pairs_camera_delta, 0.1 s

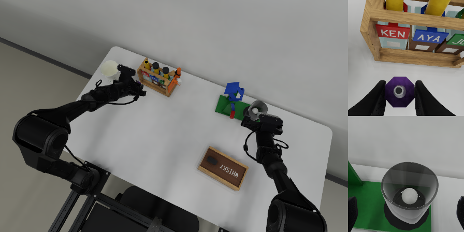R 360 2 808, 21 -61 77, 97 23 -8, 99. L -160 -135 851, 32 -27 91, 91 37 -20, 26. Camera 869, 0 -34 -94

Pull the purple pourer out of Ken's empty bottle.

R: position x=+0 y=+0 z=+0 grip=+1 | L: position x=-17 y=+15 z=+33 rotation rx=+0.8 ry=-3.6 rz=-3.4 grip=-26
